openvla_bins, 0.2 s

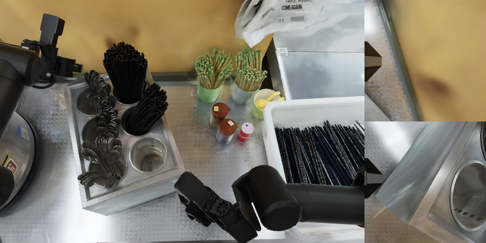R 7 211 694, -49 2 87, 58 -73 35, 0. L -343 -178 808, 17 -14 97, 95 27 -13, 0. Camera 864, 0 -43 -90

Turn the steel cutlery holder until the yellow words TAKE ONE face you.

128 128 128 128 128 128 0 128 129 128 128 128 128 0
